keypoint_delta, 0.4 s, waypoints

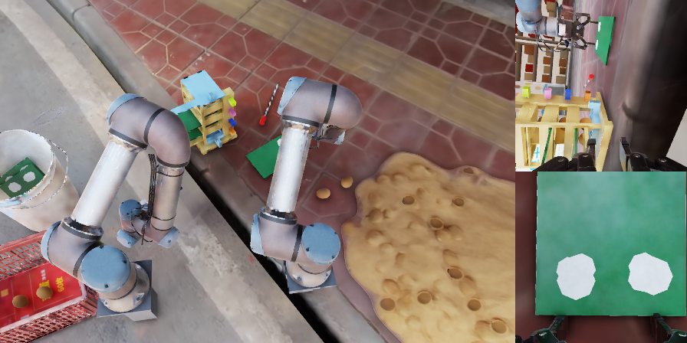R 267 1392 1017, 4 100 3, -57 0 82, 86. L -247 1341 740, 49 20 85, -3 98 -21, 28. Camera 1546, 5 85 52, 100 -6 0

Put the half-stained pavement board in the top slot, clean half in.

R449502465498500504503500496 L557544470553433481545440458
